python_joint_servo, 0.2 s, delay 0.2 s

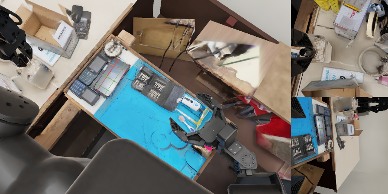R joints 9 -40 26 -123 -14 14 42, 303 25 161, 16 93 -34, 98 -17 0, 108. L joints -18 134 -64 -142 -156 -18 36, 109 491 186, -15 6 -99, 97 18 -14, 23. Camera 144 42 870, 14 11 -98, 61 -79 0
right.servo_j([0.165, -0.689, 0.455, -2.138, -0.245, 0.246, 0.730])
right.gripper.move(0.108)
left.servo_j([-0.308, 2.337, -1.113, -2.470, -2.717, -0.322, 0.623])
left.gripper.move(0.023)

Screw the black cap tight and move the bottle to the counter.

left.servo_j([-0.290, 2.304, -1.125, -2.453, -2.731, -0.340, 0.606])
left.gripper.move(0.000)
